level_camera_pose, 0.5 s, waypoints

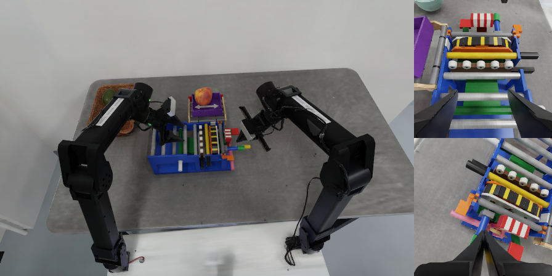R 105 695 468, -54 84 -5, -43 -23 87, 0. L -104 693 502, 71 71 4, 6 -1 -100, 61. Camera 865, -1 82 57, 100 1 0
R526674367446584495457477587000 L474673376571571504506499400061

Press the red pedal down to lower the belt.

R529674379459589521441456568000 L474673376571570504506499400060
